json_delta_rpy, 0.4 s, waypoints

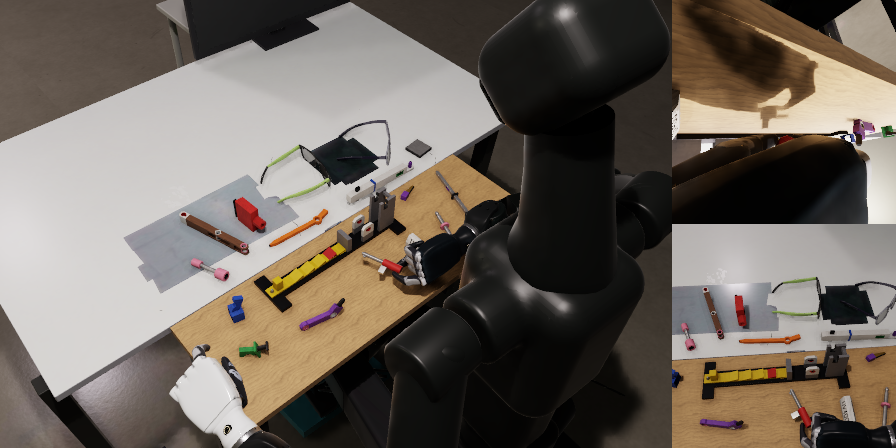R 322 -17 30, 58 52 -63, -59 80 12, 12, tips -30 90 168, -32 129 175, -33 99 117, -52 101 114, -69 103 109. L 277 396 166, 78 -39 -48, 62 45 64, 25, tips -7 88 173, -7 135 184, 6 98 122, 25 101 123, 44 103 122. Camera -267 552 1054, 55 -39 -74, -58 -81 0

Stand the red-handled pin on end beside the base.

{"right": {"position": {"x": -2.2, "y": -2.6, "z": -8.5}, "rotation": {"roll": 0.0, "pitch": 0.8, "yaw": -0.6}, "grip": 0.00, "thumb": {"thumb_x": 0.0, "thumb_y": -0.4, "thumb_z": 0.1}, "index": {"index_x": 0.0, "index_y": 0.1, "index_z": 0.0}}, "left": {"position": {"x": 0.0, "y": -0.5, "z": 0.1}, "rotation": {"roll": -0.1, "pitch": 0.3, "yaw": 0.0}, "grip": 0.29, "thumb": {"thumb_x": 0.0, "thumb_y": 1.3, "thumb_z": -0.3}, "index": {"index_x": 0.0, "index_y": -1.2, "index_z": -0.3}}}
